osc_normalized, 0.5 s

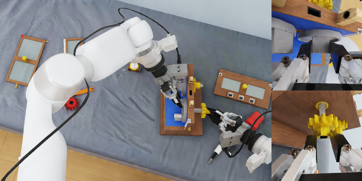R 495 -76 137, 42 83 -36, 51 12 86, 20. L 491 25 161, -32 -60 -73, -82 -21 53, 26. Camera 85 59 1417, 31 9 -95, 27 -96 0

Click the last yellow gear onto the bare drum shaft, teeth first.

[-0.015, 0.052, 0.002, -0.016, -0.003, -0.016, 0.67, 0.000, 0.000, 0.000, 0.000, 0.000, 0.000, 1.00]
